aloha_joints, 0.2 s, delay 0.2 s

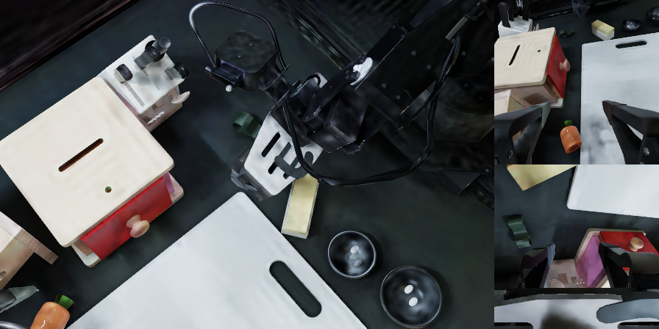R joints -2 -20 55 -38 37 103, 81 -195 101, 38 34 -86, -28 93 25, 49. L joints 10 -7 55 -5 -14 19, 75 74 119, 15 -81 -56, -98 -3 -21, 61. Camera -110 -25 697, 30 -25 -92, -65 -76 0
[0.180, -0.120, 0.955, -0.087, -0.243, 0.337, 1.00, -0.038, -0.341, 0.959, -0.664, 0.649, 1.797, 0.81]

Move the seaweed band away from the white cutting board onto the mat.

[0.180, -0.120, 0.955, -0.087, -0.243, 0.337, 1.00, 0.032, -0.258, 0.963, -0.787, 0.759, 1.916, 0.79]
